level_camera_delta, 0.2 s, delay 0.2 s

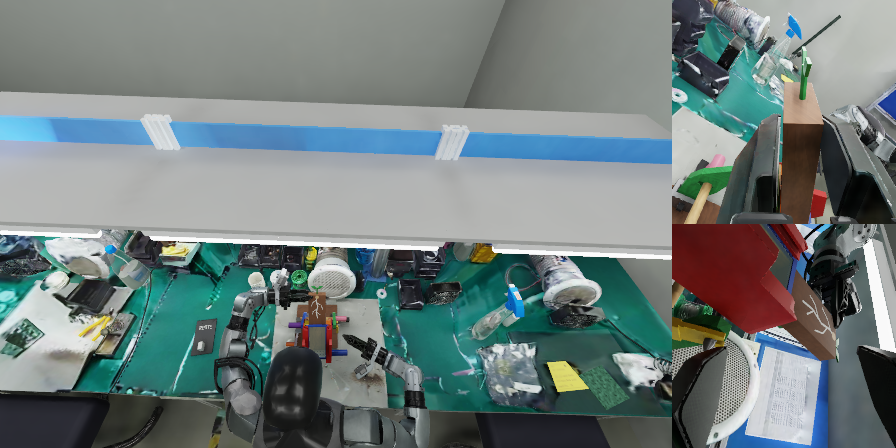R 56 901 284, -88 1 48, -15 -95 -26, 71. L -69 832 392, 100 -1 3, 2 -61 -80, 21. Camera 1090, 2 76 64, 100 -2 0

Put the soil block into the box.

R500500500500500500501 L501506495500500501479
